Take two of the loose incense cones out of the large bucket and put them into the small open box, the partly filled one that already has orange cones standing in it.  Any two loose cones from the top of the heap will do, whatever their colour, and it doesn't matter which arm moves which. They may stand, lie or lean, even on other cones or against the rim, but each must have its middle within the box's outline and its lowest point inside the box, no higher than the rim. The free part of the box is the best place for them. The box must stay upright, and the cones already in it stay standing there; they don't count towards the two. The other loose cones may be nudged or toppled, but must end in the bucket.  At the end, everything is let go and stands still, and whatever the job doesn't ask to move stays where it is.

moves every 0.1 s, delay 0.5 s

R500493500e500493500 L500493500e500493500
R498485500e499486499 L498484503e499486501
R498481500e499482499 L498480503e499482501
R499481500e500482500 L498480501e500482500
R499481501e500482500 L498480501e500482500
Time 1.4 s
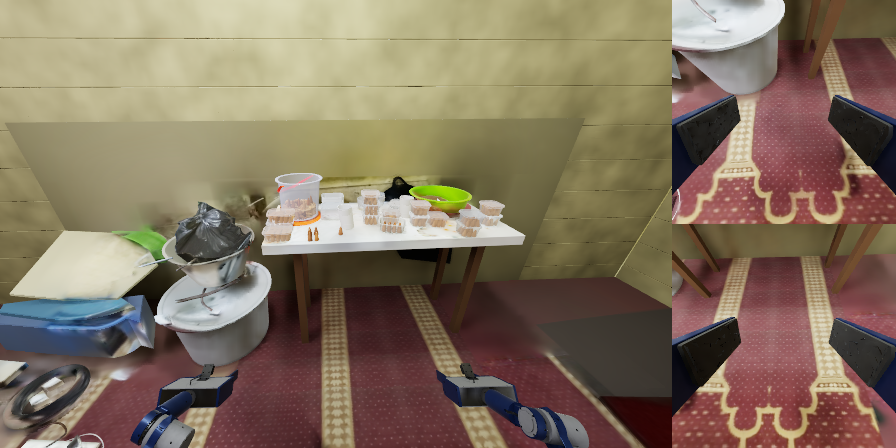C525 R594694369497569573600501504086e601640240 L405692367498567574600500502086e401640238 E500524

R499481501e499482500 L498481502e499482501
R499481500e499482499 L499481502e499482501
R499481500e500482499 L499480501e500482501
R499482500e500482500 L498480501e500482500
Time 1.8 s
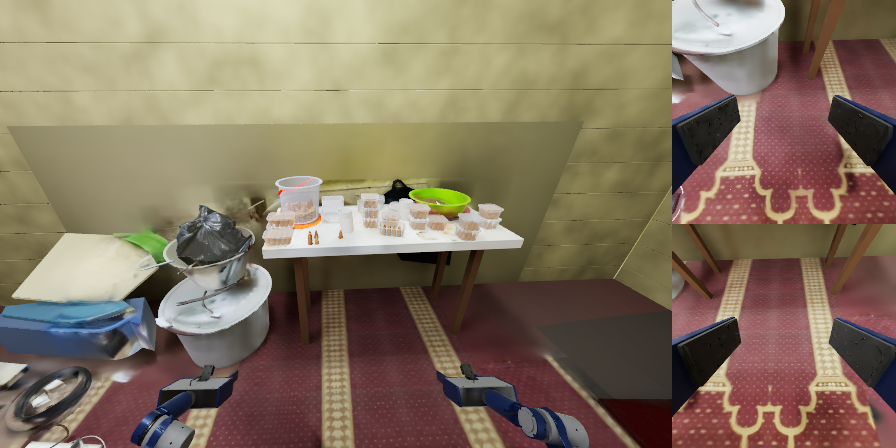C525 R594694369497569572600501504086e601641240 L405692367498567574600500502086e401642238 E500524

R498481500e499482500 L498481502e499482501
R498481500e499482500 L499481502e499482501
R499481501e499482500 L499480502e500482501
R499482501e499482500 L498480501e500482501
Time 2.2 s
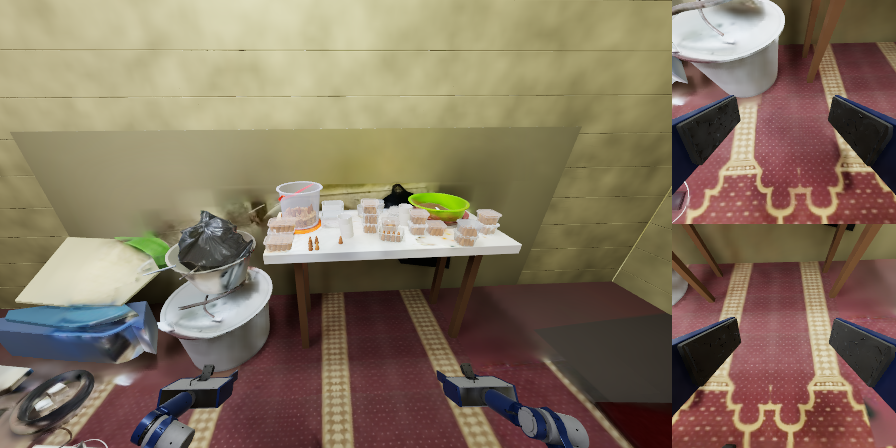C525 R594694369497569573600501503086e601641240 L405692367498567574600500502086e401642238 E500524

R499481500e500482499 L498480501e499482500
R499481500e500482499 L499481502e499482501
R499482500e499482499 L499481502e500482501
R498482500e499482499 L498481501e500482500
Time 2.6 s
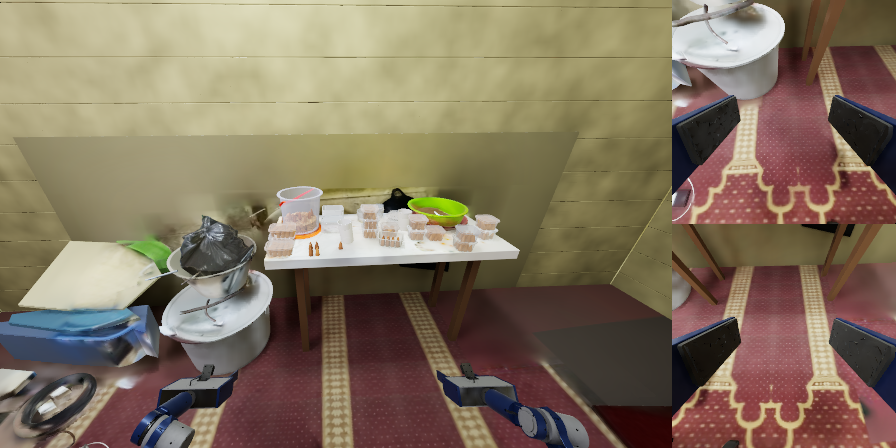C525 R594694369497569573600501503086e601641240 L405692367498567574600500502086e401642238 E500524

R498481500e500482499 L498480501e500482500
R499481500e500482499 L499480502e499482501
R499481500e499482500 L499481502e499482501
R499481500e499482500 L498481502e500482501
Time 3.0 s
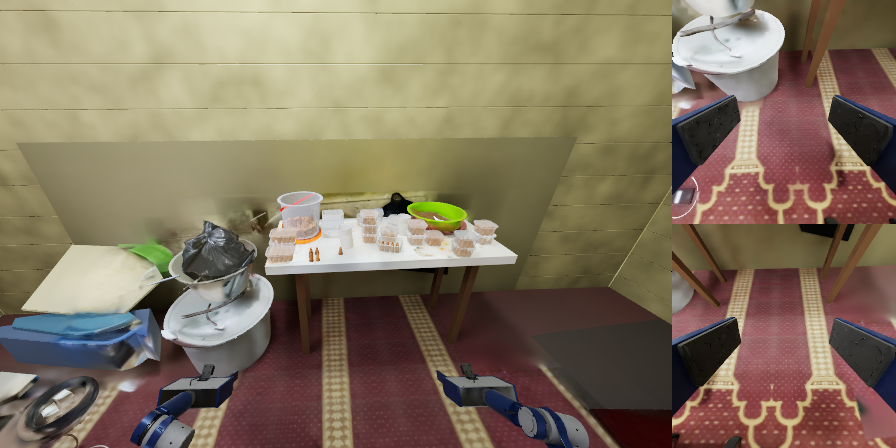C525 R594694369497569573600501503086e601641240 L405692367499567574600500502086e401642238 E500524

R499481500e500482500 L498481501e500482500
R499481501e500482500 L499480501e499482500
R499482501e499482500 L499480502e499482501
R498482500e499482499 L498481502e500482501
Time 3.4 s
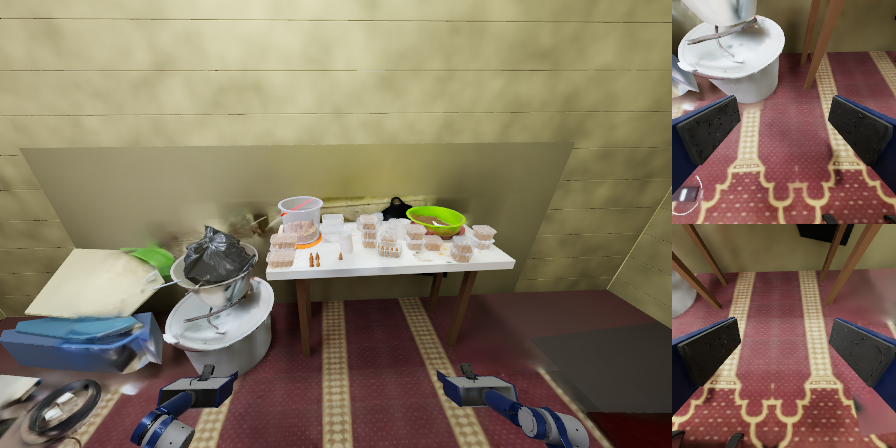C525 R594694369497569573600501503086e601641240 L405692367499567574600500502086e401642238 E500524

R498481500e500482499 L498481501e500482500
R499481500e500482499 L499480501e499482500
R499481500e499482499 L499480502e499481501
R499481500e499482499 L498481502e500481501
